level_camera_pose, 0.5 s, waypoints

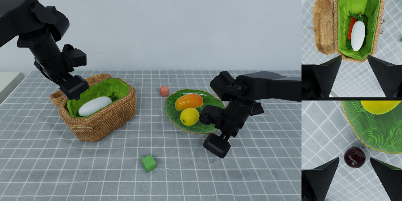R 223 477 306, -3 100 4, 64 -1 77, 80. L -253 340 400, 1 99 16, 74 10 -66, 66. Camera 532, 0 69 73, 100 0 0
R556619326497600504564499577080 L437585350501599516574510434066

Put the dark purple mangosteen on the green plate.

R556626327497600503565499576039 L437585350502599516574509434067
